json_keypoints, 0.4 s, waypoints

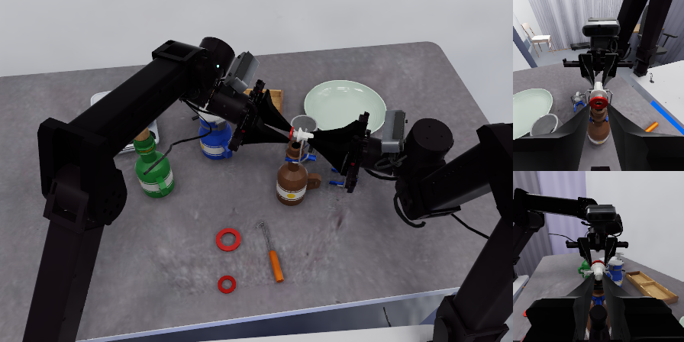R 341 -134 190, 38 92 6, 92 -38 -1, 13. L 362 -83 188, -34 -85 -40, -93 37 0, 26. Camera -117 14 717, 60 -6 -80, -10 -100 0
{"right": {"points": [295.2, -244.3, 182.1, 326.0, -127.3, 189.6, 356.7, -140.1, 189.4]}, "left": {"points": [403.1, 19.6, 235.8, 340.6, -74.1, 188.3, 383.3, -91.2, 188.2]}}

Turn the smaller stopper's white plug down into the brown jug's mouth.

{"right": {"points": [296.4, -244.8, 180.6, 329.2, -128.9, 189.1, 354.3, -139.2, 189.0]}, "left": {"points": [400.1, 11.1, 235.1, 340.2, -83.9, 188.3, 376.2, -98.6, 188.3]}}
